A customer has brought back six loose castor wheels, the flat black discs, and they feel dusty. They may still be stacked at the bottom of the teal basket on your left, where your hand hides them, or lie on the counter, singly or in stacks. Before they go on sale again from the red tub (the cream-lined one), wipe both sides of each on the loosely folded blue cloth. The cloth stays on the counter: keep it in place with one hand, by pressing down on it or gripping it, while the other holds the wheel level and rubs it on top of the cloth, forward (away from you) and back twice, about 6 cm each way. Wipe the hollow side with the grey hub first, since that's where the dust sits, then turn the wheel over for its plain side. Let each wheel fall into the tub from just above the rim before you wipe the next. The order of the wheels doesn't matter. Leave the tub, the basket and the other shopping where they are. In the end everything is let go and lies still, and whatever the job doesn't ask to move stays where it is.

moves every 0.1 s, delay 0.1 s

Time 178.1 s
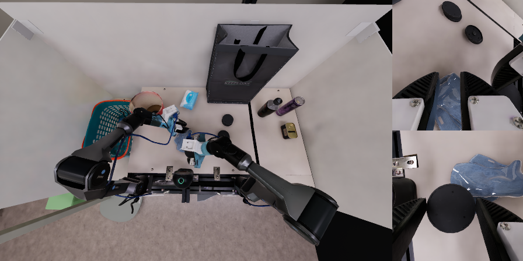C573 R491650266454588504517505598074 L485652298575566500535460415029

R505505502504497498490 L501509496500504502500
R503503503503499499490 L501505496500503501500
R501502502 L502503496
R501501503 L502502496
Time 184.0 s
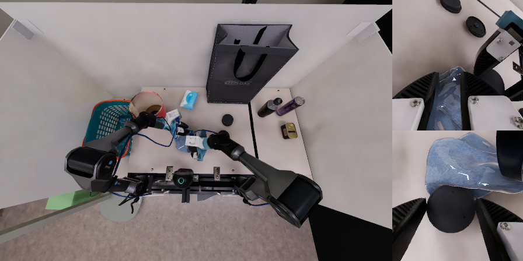C573 R495662273456590506515501599074 L486660297576565498531461413029

R493490488 L496512497499500503500
R493489489 L496512497499500503500
R494489488502499503490 L495512497499500504500
R494489488502499503490 L496512498498500504500
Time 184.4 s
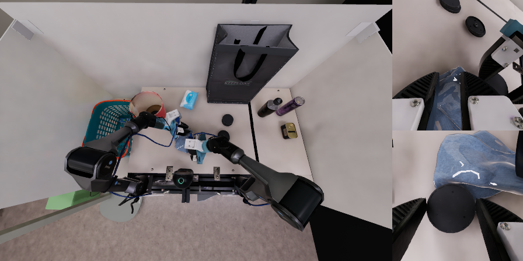C573 R494662270457590505514502599074 L486660297576564498530461413029

R494489489502499503490 L496512498498499503500
R494489492502499503490 L496512498498499503500
R495489495502499502490 L496512498498499503500
R495489498502499502490 L496512497498500503500
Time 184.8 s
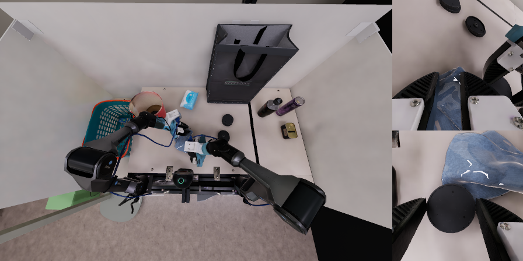C573 R493662267457590504514502599074 L486660297576564497530461413029

R496489499502500502490 L496512497498499504500
R496489499502499503490 L496512498498499504500
R496489499503499503490 L496512498498499503500
R497491500502499502490 L496512498499500503500
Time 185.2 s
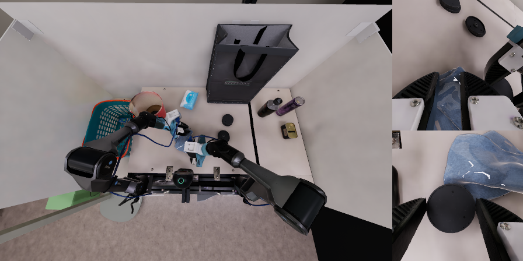C573 R493661267456590505514502599074 L486660297576564498530461413029

R498493501 L496512498499500503500
R499496502 L496512497498499504500
R499497502 L496512498498499504500
R499498502 L495512498498499503500
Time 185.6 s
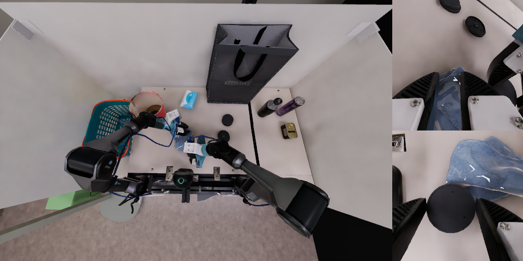C573 R492660266455589505513501599074 L486660297576564498530461413029

R499498502 L496512498499500503500
L496512498499500503500
L496512497498499504500
L496512497498499504500
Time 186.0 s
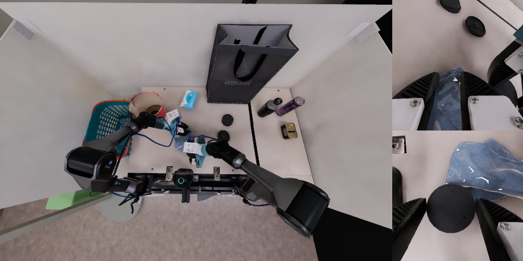C573 R492660267455589505513501599074 L486660297576564498530461413029

L496512498498499503500
L496512498499500503500
R503495500 L497510498499500504500
R506488500 L499508499498499504500
R505482500 L495508498498494503500
R504478501 L491507497499488503500
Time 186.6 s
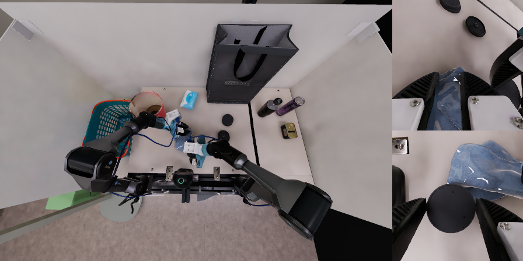C573 R493656266455589505512501599074 L486660297576565498531461413029

R500483501 L487507495499484503500
R498488501 L485507495499482503500
R496494500 L488504497499487503500
R495497499 L492501498499493503500
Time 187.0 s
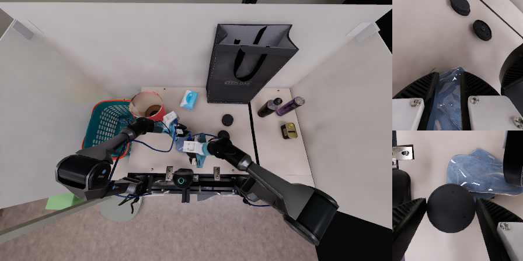C573 R492651267455589505513501599074 L484660296575565510545461420029

R495499498 L494494500499497503500
R495501498 L496488500499498502500
R497502499 L496479503500498502532
R498502500 L499471505501499500532
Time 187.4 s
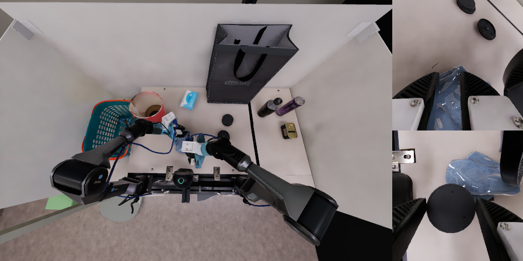C573 R491651266454589506513500599074 L482660295572569510548461422040

R499503500 L501472506502499499519
R499503500 L503475502504504499536
R499503500 L502479499506509500534
R499503501 L502482496509514502520
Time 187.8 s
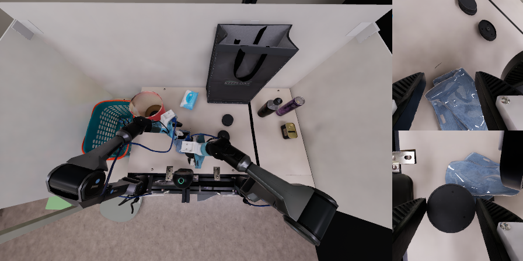C573 R491650266454589506513500599074 L481657296570570510548463420089

R500503501 L502485494511518503500
R500502501 L500489492513520505500
L500491490513522506500
L499493490512523506500
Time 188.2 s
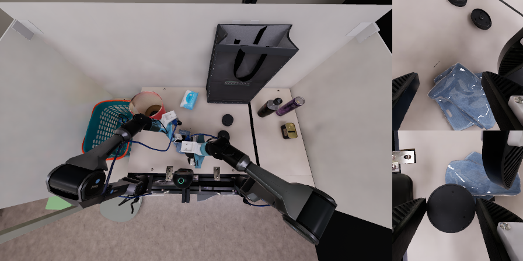C573 R491651266455589505513501599074 L479657294567574504533476409092

L499493490511523506500
L500492493508516504500
L499492493507515504500
L499492494507515504500
